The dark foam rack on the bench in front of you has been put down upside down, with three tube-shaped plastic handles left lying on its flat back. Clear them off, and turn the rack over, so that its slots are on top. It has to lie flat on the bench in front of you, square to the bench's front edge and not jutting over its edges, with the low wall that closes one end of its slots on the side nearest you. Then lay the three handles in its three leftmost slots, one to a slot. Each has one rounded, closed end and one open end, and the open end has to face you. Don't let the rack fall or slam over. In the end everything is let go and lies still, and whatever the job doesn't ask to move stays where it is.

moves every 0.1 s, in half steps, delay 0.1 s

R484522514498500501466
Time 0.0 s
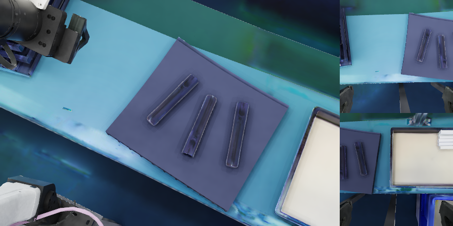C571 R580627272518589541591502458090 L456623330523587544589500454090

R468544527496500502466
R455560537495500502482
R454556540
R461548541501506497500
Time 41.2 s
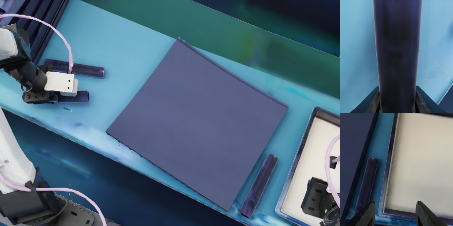C571 R581691276514586549596502471041 L421731341519598496500496400031

L494516520507498497490
L495516518505498496490
L496516515505498496490
L496516515505498496490
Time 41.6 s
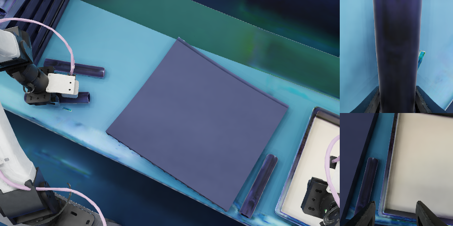C571 R581691276514586549596502471041 L420734342519598496500496400031

L496514515505496496490
L496508515505496496490
L496502515505496496490
L496498515505496496490
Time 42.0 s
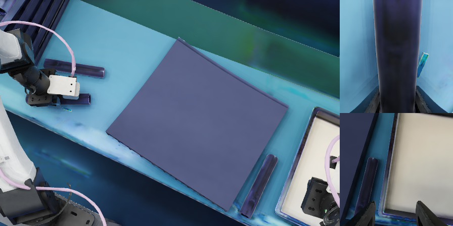C571 R581691276514586549596502471041 L420736342519598496500496400031

L495498513505496496490
L495498513505496496490
L497498512505496496490
L499498512505498496490
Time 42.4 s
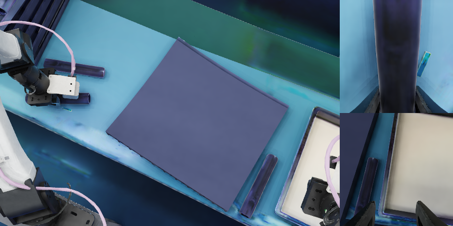C571 R581691276514586549596502471041 L420736343519598497500497400031

L501500508
L503500503
hold
hold
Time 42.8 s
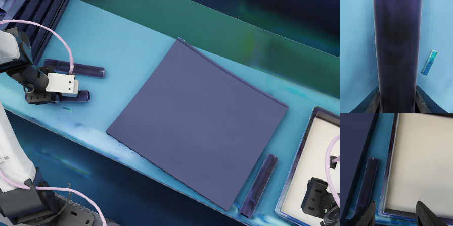C571 R581691276514586549596502471041 L420736344520598499501499400031

hold
hold
L499500498500500500516
L499500498500500500516
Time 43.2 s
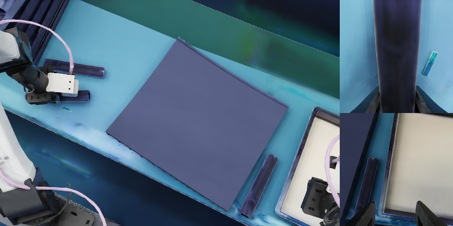C571 R581691276514586549596502471041 L420736344521598499501499400034

L499500498498500501512
hold
hold
hold
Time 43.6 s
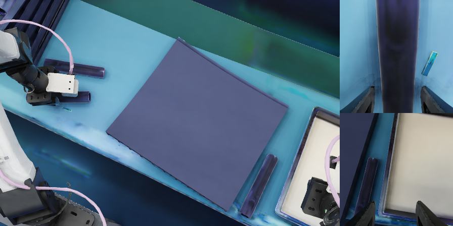C571 R581691276514586549596502471041 L420736344521598499501499400046

L499476498
L499450498
L511424495
L520398496503502503500
L545408489511510506500
L565428480515518509500
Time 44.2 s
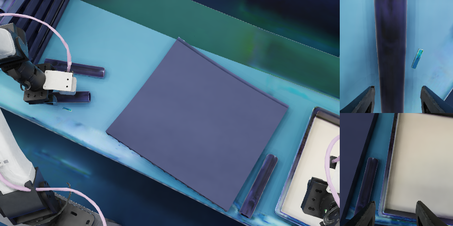C571 R581691276514586549596502471041 L421726342521598499500499400046

L581454471516522511500
L584472472516522512500
L576478479520520515500
L574478489524518515500
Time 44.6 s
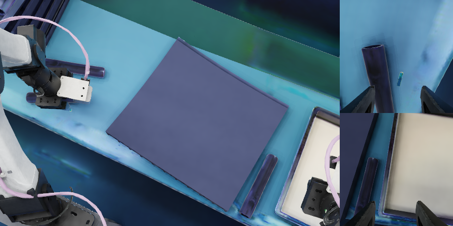C571 R581691276514586549596502471041 L436721334518598500485503401046

L549480502521510513500
L550482504523510512500
L555482502525512513500
L569480489526514515500
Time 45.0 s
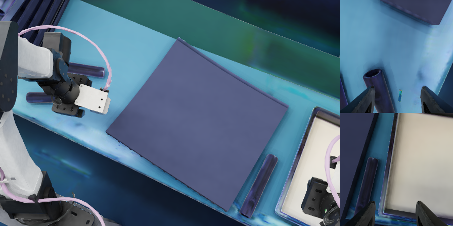C571 R581691276514586549596502471041 L446720331513599505475509404046

L556480497522510510500
L554480502524508509500
L557482501524508509500
L570480486525514511500
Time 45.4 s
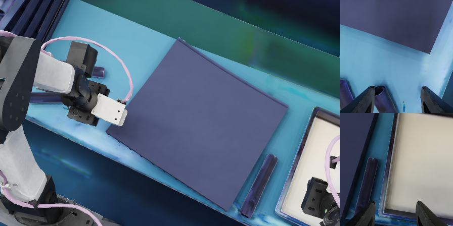C571 R581691276514586549596502471041 L456719327510599511465513407046

L558482494521510508500
L551480492527506506500
L553482485529504502500
L563480474531506501500
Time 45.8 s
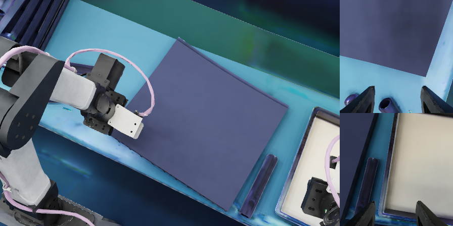C571 R581691276514586549596502471041 L467719320507598517453518414046

L571480468537504494500
L571478473544498487500
L564476476545494482500
L566474477545492478500
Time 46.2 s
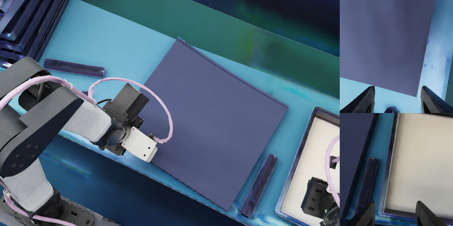C571 R581691276514586549596502471041 L475719310509596526446527420046

L572470481547490473500
L575468477548490470500
L574472474548488470500
L572478470545486469500
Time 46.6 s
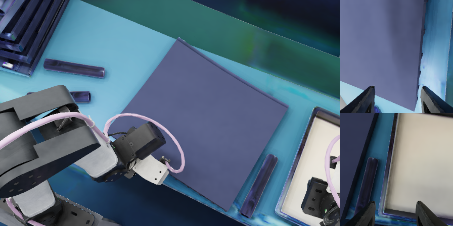C571 R581691276514586549596502471041 L485719301518589541445544429046

L564482467543486470500
L559486465544484465500
L551490466542482462500
L549490472538480461500
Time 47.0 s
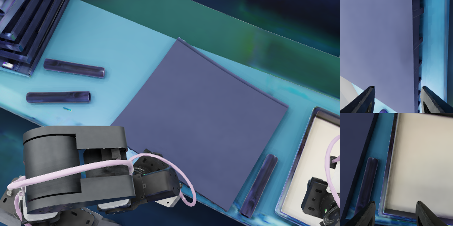C571 R581691276514586549596502471041 L492722291524581554445557439046

L545480489530480460500
L546480499528480459500
L532490503526484464500
L524498500524488470500
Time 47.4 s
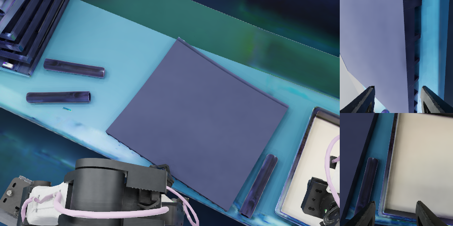C571 R581691276514586549596502471041 L496724288529571564453569444046

L523494498520490471500
L528486499517490470500
L529484500517492470500
L523488498517492475500
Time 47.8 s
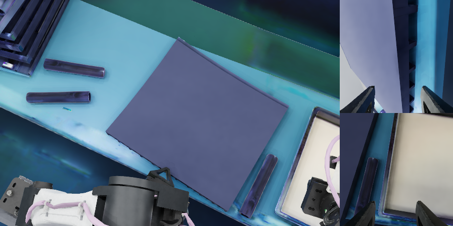C571 R581691276514586549596502471041 L497727286532566568457574448046

L517490499516492477500
L519488498514494478500
L514484502513494479500
L511480504512494482500
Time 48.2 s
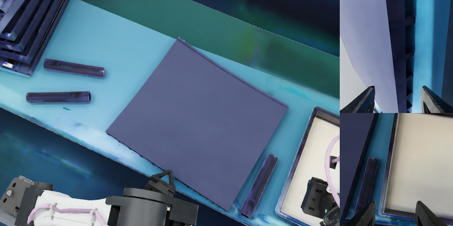C571 R581691276514586549596502471041 L498729285533562571460577451046

L511476506510494483500
L511476504508494483500
L511478504508496483500
L511478504509496485500
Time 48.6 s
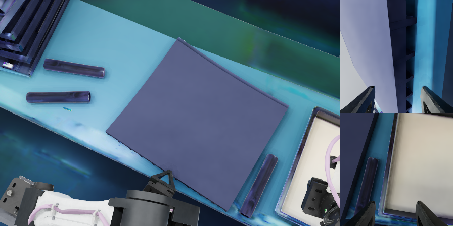C571 R581691276514586549596502471041 L499728286535560572463579452046

L510480502508496488500
L507488501505496491500
L503492501
L501496502
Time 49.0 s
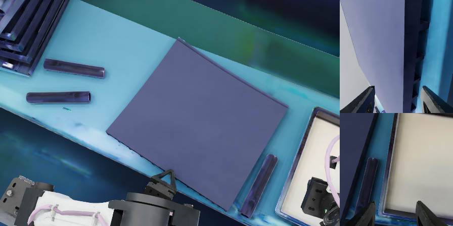C571 R581691276514586549596502471041 L500727286536557574467582453046

hold
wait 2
L503506501
L502514504
L501522506
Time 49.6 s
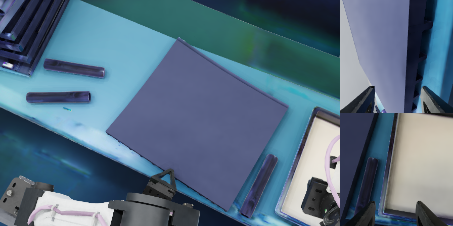C571 R581691276514586549596502471041 L500727286536556574468583453046

L497530508
L498530510
L501528513
L505524517
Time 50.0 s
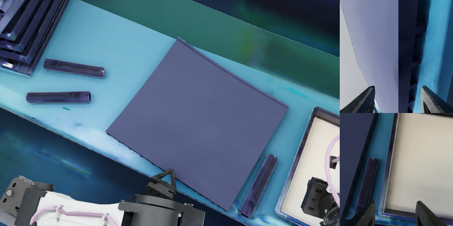C571 R581691276514586549596502471041 L500730287537555575469583454046

L508520518
L509516520498504505500
L513514518496506506500
L509514511496506506500
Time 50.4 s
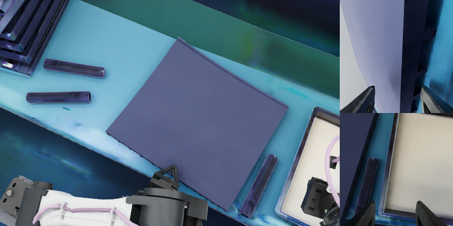C571 R581691276514586549596502471041 L502731290536554576470584454046

L509514509496508506500
L508516508496508506500
L509514509495506504500
L510512513497504503500
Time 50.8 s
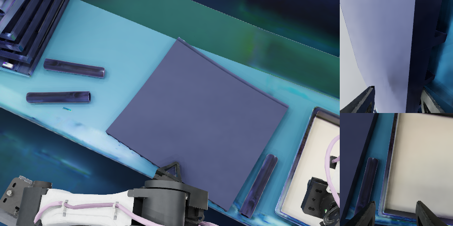C571 R581691276514586549596502471041 L504732292536555575469583454046

L512510512497504503500
L511510515
L508510512
L505508506
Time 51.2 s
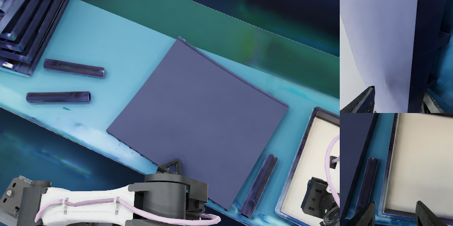C571 R581691276514586549596502471041 L504732294536556575468583454046

L503508503
L503508501
L503508501
L503508501
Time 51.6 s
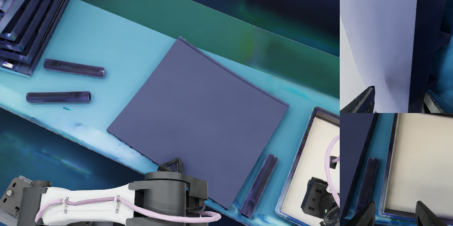C571 R581691276514586549596502471041 L504732294536556575467583454046

L501506502
L501504502
hold
hold
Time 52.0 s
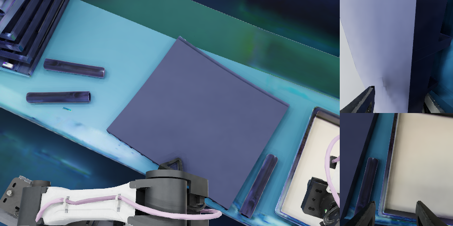C571 R581691276514586549596502471041 L505733294537556574467582454046

hold
hold
L497502499506500495500
L496502500514500492500
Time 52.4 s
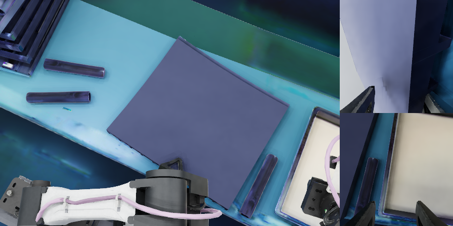C571 R581691276514586549596502471041 L505733294537556574467582454046

L497500503516500491500
L500498504514500492500
L502498504509502496500
L503498503506500499500
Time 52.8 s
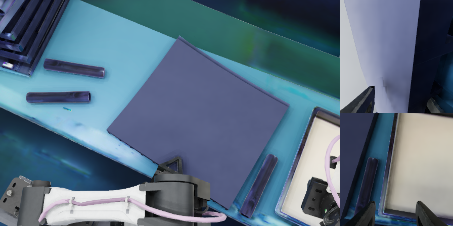C571 R581691276514586549596502471041 L505733296540548578473587460046

hold
hold
hold
hold
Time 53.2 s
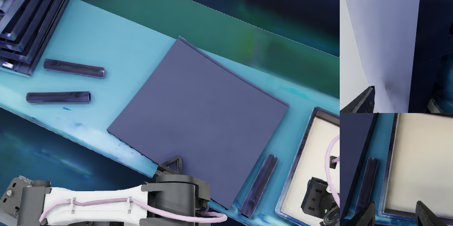C571 R581691276514586549596502471041 L505733296540548578473587460046

R500500500500500500523 L500500500501500502460
R500500500500500500523 L498500501501500502460
R500500500500500500513 L500498500500500500474
L497504497500502504477
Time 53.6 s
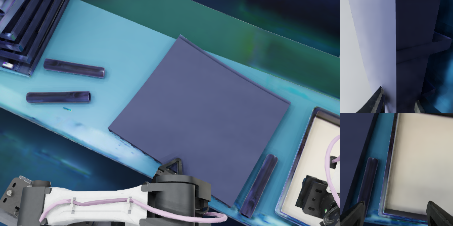C571 R581691276514586549596502471063 L506733296540547579474588461024

L497504497500502504477
L497504497500502504478
L497504497
L497506497
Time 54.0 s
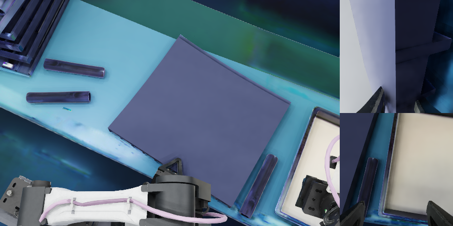C571 R581691276514586549596502471063 L506732296540546579474589461024

L496478500
L496450502
L496422506
L497412508497502503479
L495432509498502505481
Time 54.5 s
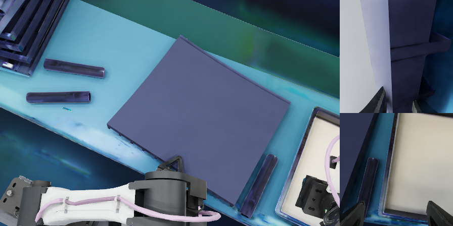C571 R581691276514586549596502471063 L506721297540545580475589462019

L494438511496502506483
L492436512496502506484
L492424517496502506485
L494446511497502503485
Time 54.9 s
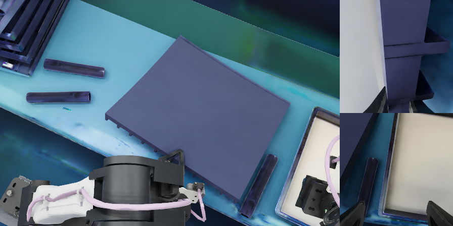C571 R581691276514586549596502471063 L507708298541546579473588462015

L491448515497500503486
L490446517497498503488
L487424521499498503488
L488444518499498503488
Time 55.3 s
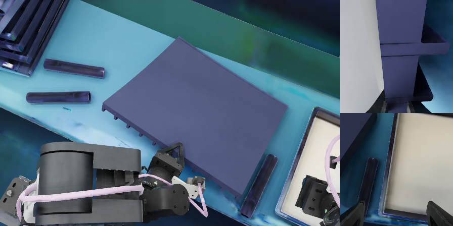C571 R581691276514586549596502471063 L506698300542548577471588461012

L487444521492494508490
L492432526487492510490
L491416530482490514490
L491410530479488516490
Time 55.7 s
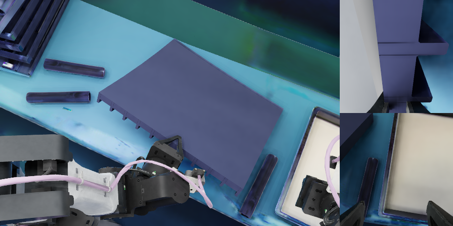C571 R581691276514586549596502471063 L505688303537557573466582454012

L493410529475488518490
L491414528476488515490
L489410529473488514490
L488406532472488515490
